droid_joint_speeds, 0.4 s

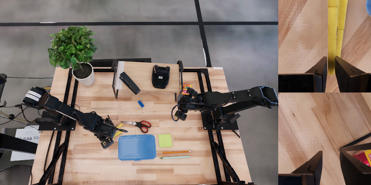R joints 1 61 40 -47 24 22, 67 -231 132, 39 35 -85, 85 -48 19, 21. L joints -19 90 48 -41 3 -55, -102 205 47, -10 -10 -99, -81 -57 14, 8. Camera -291 14 1051, 42 -1 -91, -1 -100 1

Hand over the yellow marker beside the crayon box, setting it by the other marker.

[-0.42, -0.13, -0.02, -0.08, -0.30, 0.01, 0.75, -0.12, 0.09, -0.03, -0.07, -0.08, -0.03, 1.00]
